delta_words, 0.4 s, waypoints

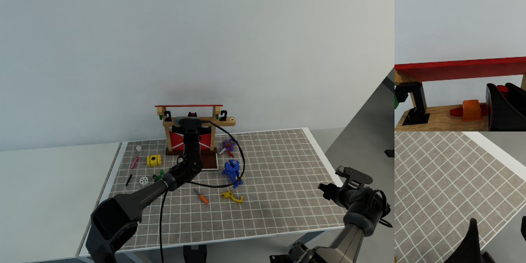R 490 690 307, 30 85 43, 82 0 -57, 46. L -20 549 573, 3 -1 100, 100 1 -3, 13. Camera 889, 0 75 67, 100 0 0

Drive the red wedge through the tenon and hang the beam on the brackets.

R left 4 up 3 ccw 1 tipright 1 close 1 L left 7 near 1 tipaway 0 close 13
